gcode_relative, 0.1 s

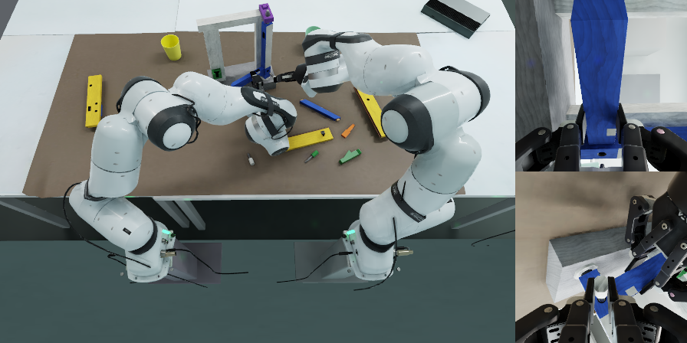R 573 -80 103, 37 69 -62, -49 72 49, 15. L 592 15 97, 96 27 2, -2 -2 100, 32. Camera -226 3 1034, 40 0 -92, -1 -100 0

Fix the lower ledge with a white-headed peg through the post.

T1 G91 G1 X1.3 Y0.8 Z0.0 A0.0 B0.0 C0.0 S0.1
T2 G91 G1 X0.0 Y0.0 Z0.0 A0.0 B0.0 C0.0 S0.3
